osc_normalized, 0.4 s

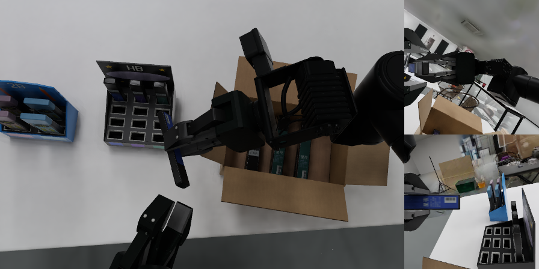R 452 59 232, -18 86 -47, -14 -50 -86, 23. L 354 66 245, 91 -41 8, -14 -48 -87, 41. Camera 326 28 803, 24 -1 -97, 0 -100 0

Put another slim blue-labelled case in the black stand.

[0.000, 0.000, 0.000, 0.000, 0.000, 0.000, 0.81, 0.134, -0.060, 0.000, 0.000, 0.000, 0.000, 0.20]
